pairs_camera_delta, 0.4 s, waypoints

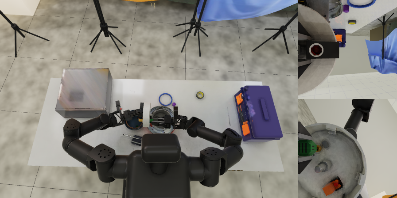R 32 155 1233, -100 -4 5, 6 -60 80, 28. L -55 90 1263, 96 -28 9, -2 -38 -92, 34. Camera 1404, 0 -38 -92

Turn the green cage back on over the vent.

R: position x=-14 y=+0 z=+1 rotation rx=-0.1 ry=+0.2 rz=-0.2 grip=-28 | L: position x=-1 y=+0 z=+0 rotation rx=-0.3 ry=-0.1 rz=+0.0 grip=-34
